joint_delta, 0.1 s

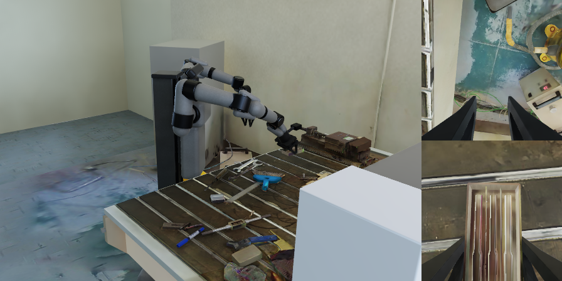R joints -84 9 -90 -79 105 27 18, 516 125 74, 41 40 -82, 71 -71 1, 51. L joints -118 100 -114 -122 -4 -14 -74, 268 306 141, 0 -1 -100, -89 45 -1, 31. Torso joints 493. Base. Camera 494 -1821 822, -19 92 -34, 98 20 0

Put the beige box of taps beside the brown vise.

R498421465615536491470460 L500500500500500500500501 B500500500
